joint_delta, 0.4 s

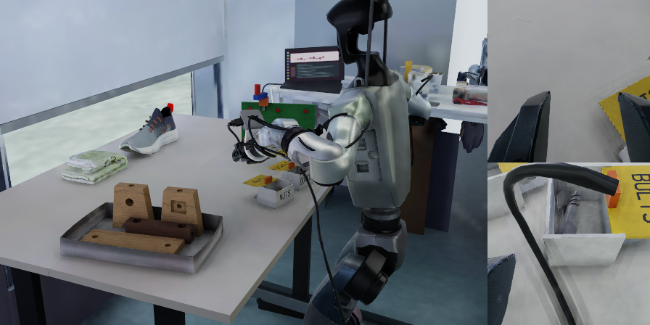R joints 20 -55 -19 -9 34 3 65, 206 -212 63, 47 73 -50, 84 -54 0, 75. L joints 11 72 19 -46 -68 39 -5, 255 140 128, 68 -53 -50, -63 -77 -4, 34. Camera -339 1240 549, 45 -83 -33, -88 -47 0

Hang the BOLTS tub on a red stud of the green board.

R500500500500501500500501 L255502215535547496500494
